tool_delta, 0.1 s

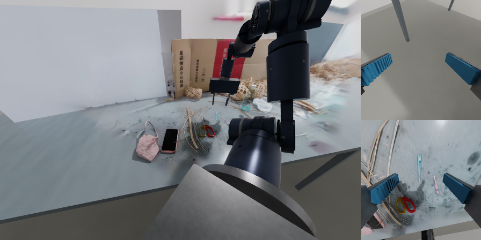R 251 381 666, 1 100 1, 98 0 -18, 78. L -666 757 -112, -60 67 44, 59 0 81, 92. Base. Head -55 38. Camera 486, -1 61 79, 100 2 0

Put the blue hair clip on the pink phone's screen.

R499499520501500501471 L500500500 B500500500
